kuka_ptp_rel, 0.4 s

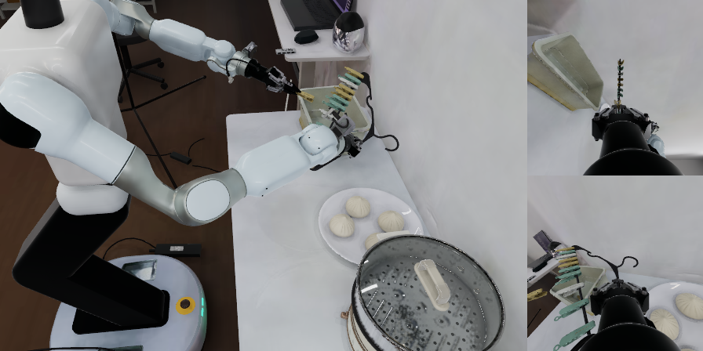R joints -9 80 -22 53 64 -30 1, 759 82 188, 64 59 -49, 47 -81 -35, 6. L joints 55 -23 -4 -95 -130 14 9, 592 279 257, 81 -53 -24, 3 -38 92, 13. Camera 357 -862 974, 8 72 -69, 99 -11 0

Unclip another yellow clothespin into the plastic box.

R: GRIP(0.0)
L: PTP_REL {A1 -7.12, A2 -5.54, A3 2.12, A4 10.59, A5 4.03, A6 6.38, A7 1.60}
L: GRIP(0.0)
